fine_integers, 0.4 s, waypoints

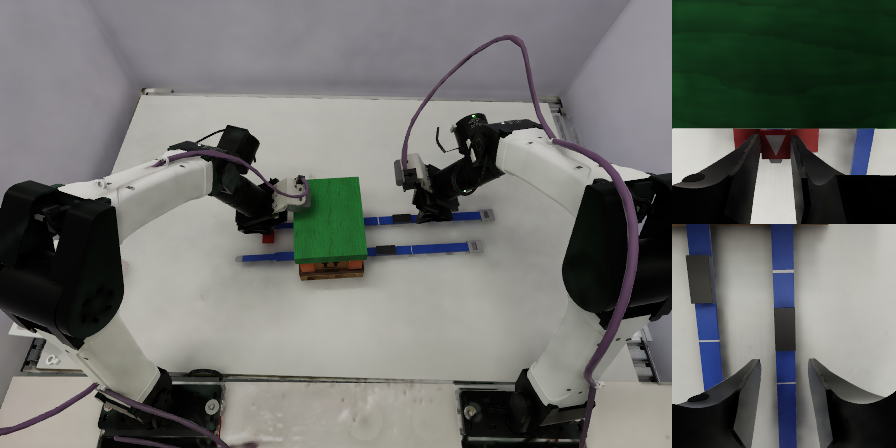R 372 -158 61, -3 63 -77, 100 9 4, 39. L 346 157 36, 6 -45 -89, -100 -8 -2, 23. Camera 9 3 706, 45 1 -89, 2 -100 -1
37215,-15815,6122,-17253,-19177,-6579,3873,34557,15650,3638,20537,-19002,5110,2271

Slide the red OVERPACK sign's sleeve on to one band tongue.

37195,-13939,3330,-17346,-18968,-6552,3840,34563,15674,3632,20549,-19010,5103,1142
